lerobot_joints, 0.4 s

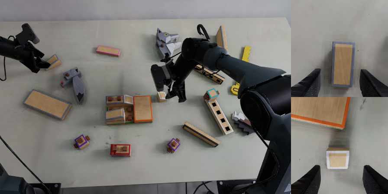R joints 22 120 -81 19 55 -93, 355 -97 56, -4 26 -97, 97 25 2, 52. L joints 20 136 -100 -34 57 93, 491 367 47, 29 -41 -86, -82 -57 -1, 51. Camera 4 0 717, 44 -3 -90, -2 -100 2
{"right_j1.pos": 22.0, "right_j2.pos": 120.3, "right_j3.pos": -80.9, "right_j4.pos": 18.7, "right_j5.pos": 54.7, "right_j6.pos": -92.9, "right_grip.pos": 52, "left_j1.pos": 20.1, "left_j2.pos": 135.9, "left_j3.pos": -100.1, "left_j4.pos": -34.2, "left_j5.pos": 57.4, "left_j6.pos": 93.3, "left_grip.pos": 51}

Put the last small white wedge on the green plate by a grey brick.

{"right_j1.pos": 22.7, "right_j2.pos": 121.0, "right_j3.pos": -80.5, "right_j4.pos": 18.7, "right_j5.pos": 54.9, "right_j6.pos": -92.4, "right_grip.pos": 54, "left_j1.pos": 19.9, "left_j2.pos": 135.6, "left_j3.pos": -99.3, "left_j4.pos": -34.4, "left_j5.pos": 56.8, "left_j6.pos": 93.4, "left_grip.pos": 52}
